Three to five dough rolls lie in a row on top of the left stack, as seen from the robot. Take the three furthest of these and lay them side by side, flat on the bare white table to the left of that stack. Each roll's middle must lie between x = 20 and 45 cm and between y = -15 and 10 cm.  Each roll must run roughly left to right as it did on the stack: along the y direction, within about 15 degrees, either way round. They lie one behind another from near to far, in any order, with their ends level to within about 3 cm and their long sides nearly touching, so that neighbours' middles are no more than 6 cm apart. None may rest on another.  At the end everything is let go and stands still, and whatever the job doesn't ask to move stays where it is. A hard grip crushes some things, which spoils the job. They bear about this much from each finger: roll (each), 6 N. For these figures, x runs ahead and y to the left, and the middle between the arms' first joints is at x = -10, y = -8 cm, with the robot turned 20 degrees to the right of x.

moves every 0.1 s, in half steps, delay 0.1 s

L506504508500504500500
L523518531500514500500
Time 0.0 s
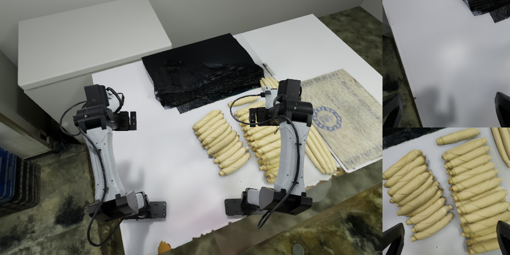C561 R569670354496588547600501506098 L433671349499588547600499503098

L551538565502528501500
L587566597503546499500
L622586616504558499500
L657598619510568497500
L690604610514574496500
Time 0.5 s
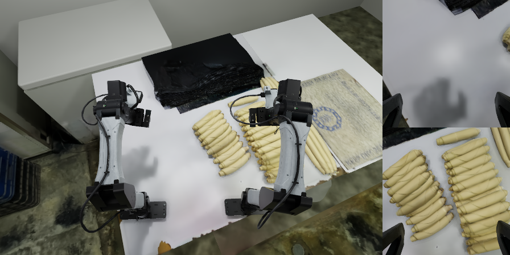C561 R569670354496588547600501506098 L447683362510590543598499480098

L709608587517576493500
L716606560518576491500
L708600531518570491500
L683586510519562490500
L647568497517550489500
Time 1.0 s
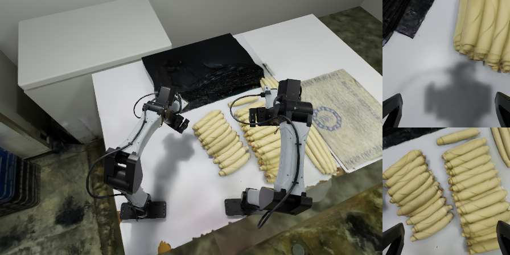C561 R569670354496588547600501506098 L488709372531589534576498435098

L598540499512534489500
L555514507510520491500
L526500509506510494500
L513498505504506495500
L508502501
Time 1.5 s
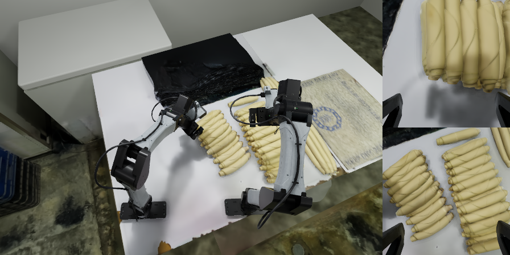C561 R569670354496588547600501506098 L504716371540586533563500422098

L507504498
L506504496
L506504496
L503504497
L503504499
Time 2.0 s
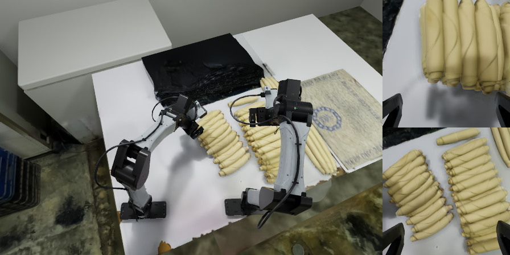C561 R569670354496588547600501506098 L504716371541585533562500422098

L501504498
hold
hold
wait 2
L489524488
L479550476500498500500
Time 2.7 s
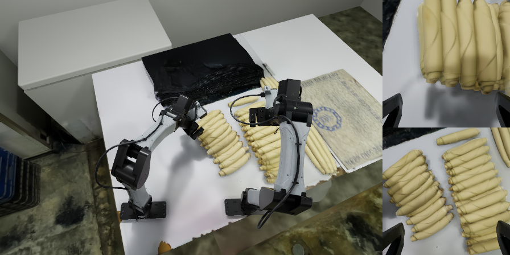C561 R569670354496588547600501506098 L505717371542585532561499421098

L479566469
L485548482507498498500
L496514505515498495500
L503502516517498493500
L503500520515498493500
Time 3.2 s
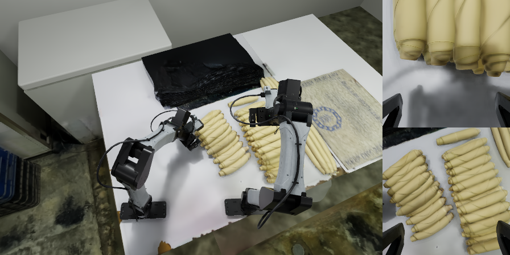C561 R569670354496588547600501506098 L501733363539588526561496421098

L502504518513498494500
L502504513510498497500
L502506513507498498500
L500510513
L500516511
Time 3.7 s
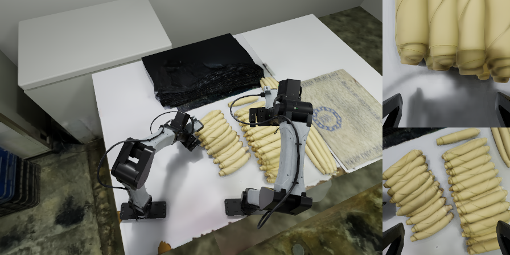C561 R569670354496588547600501506098 L501735365542586531561499421098

L500516506
L500514506
L501510509
L501506509
L500504506
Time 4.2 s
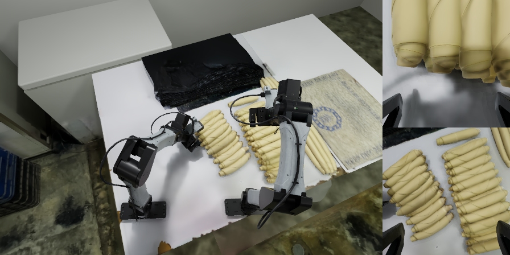C561 R569670354496588547600501506098 L502738365542585531561499421098

L498502506
L499500504
L499502504
hold
L497502503
L497500503
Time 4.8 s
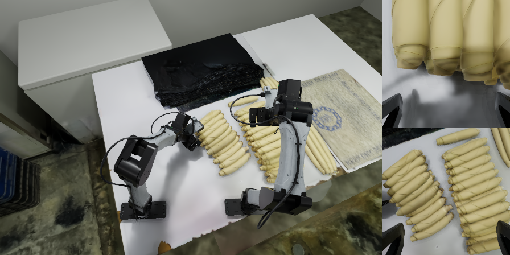C561 R569670354496588547600501506098 L502738366542585532561499421098

hold
hold
hold
hold
hold
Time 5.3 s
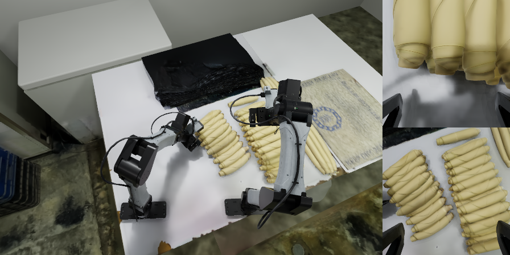C561 R569670354496588547600501506098 L502739366541585532562500421098

L508496507
L514494515
L522492523
L526488528
L529488525
L531492520
L527492518
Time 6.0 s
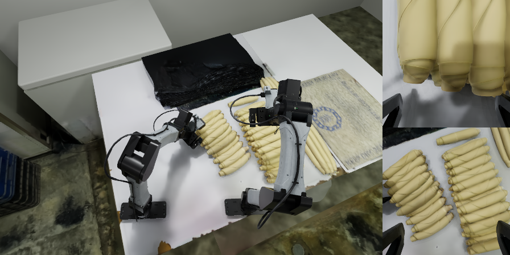C561 R569670354496588547600501506098 L504739370540586531562499422098

L531490521
L532488524506500496500
L535486527506500494500
L540486531509500493500
L543484534509498493500
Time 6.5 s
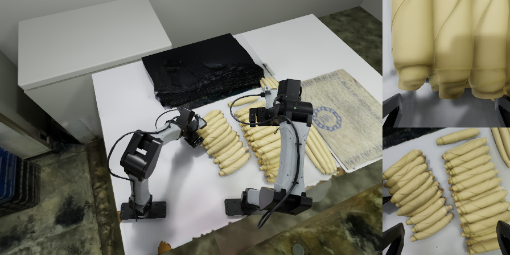C561 R569670354496588547600501506098 L505740370538588528562498422098

L546484538512498491500
L545482539513498492500
L543482534514500490500
L536480530512500489500
L533480527512500489500
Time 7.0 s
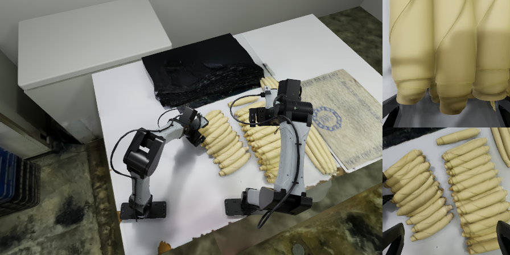C561 R569670354496588547600501506098 L507740371537589528563498422098

L531480526512500489500
L531478526512502489500
L531478526512502489500
L532478524512502489500
L527480520510502491500
L512486508504500495500
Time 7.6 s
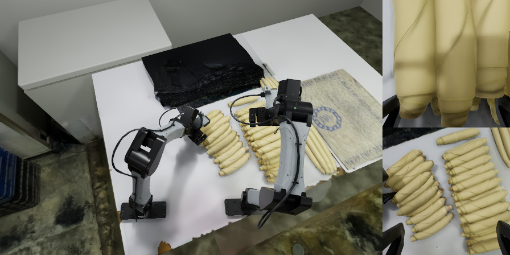C561 R569670354496588547600501506098 L510739374540586532563500422098

L501494498
L494502494
L491504490
L491504490
L491504490
L493504491
L493504491
L493504491
L493504491
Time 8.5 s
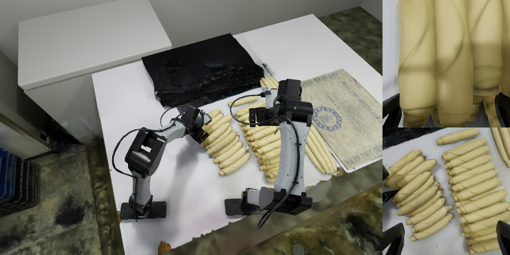C561 R569670354496588547600501506098 L512737376542584534563500422098

L495504490
L490504492
L482504496
L478504503
L475502510
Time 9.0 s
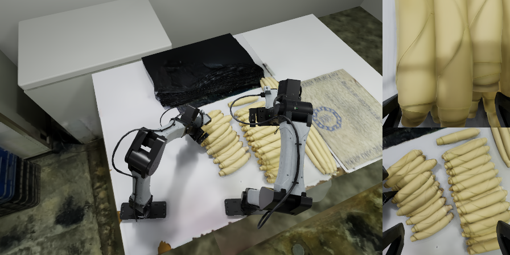C561 R569670354496588547600501506098 L511738375542585532563498422098

L478500515
L482498521506502502500
L485496524508502501500
L486496527508502501500
L488498528508502501489
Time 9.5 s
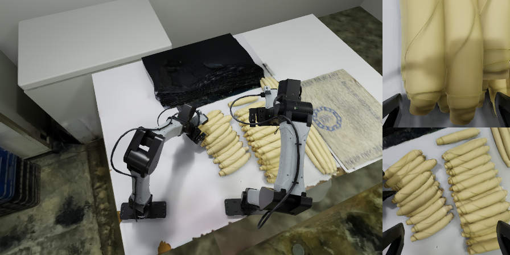C561 R569670354496588547600501506098 L508738375542586529563496422098

L491498526508502503489
L494502523508500503483
L495506520505500504489
L494508517505500504494
L494508517
